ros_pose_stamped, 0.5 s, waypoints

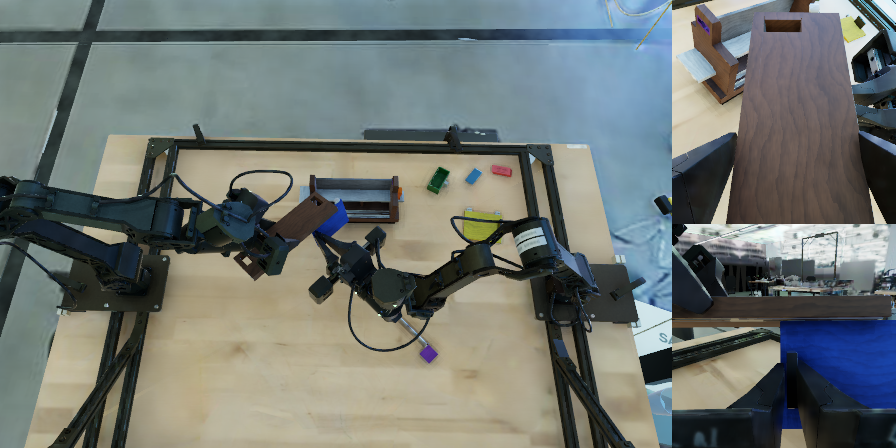R 59 53 141, 71 71 1, 71 -71 1, 6. L 52 131 176, 32 -68 -66, -67 -66 34, 70. Camera -311 15 1023, 42 1 -91, 2 -100 0
right_pose: {position: {x: 0.0588, y: 0.0529, z: 0.1408}, orientation: {x: -0.650, y: -0.272, z: -0.656, w: 0.270}}
right_gripper: {position: 0.0059}
left_pose: {position: {x: 0.0515, y: 0.1306, z: 0.1763}, orientation: {x: 0.864, y: -0.293, z: 0.286, w: 0.294}}
left_gripper: {position: 0.0699}

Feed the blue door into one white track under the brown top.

right_pose: {position: {x: 0.0434, y: 0.0682, z: 0.1407}, orientation: {x: -0.652, y: -0.271, z: -0.655, w: 0.272}}
right_gripper: {position: 0.0000}
left_pose: {position: {x: 0.0515, y: 0.1308, z: 0.1761}, orientation: {x: 0.864, y: -0.293, z: 0.286, w: 0.294}}
left_gripper: {position: 0.0562}
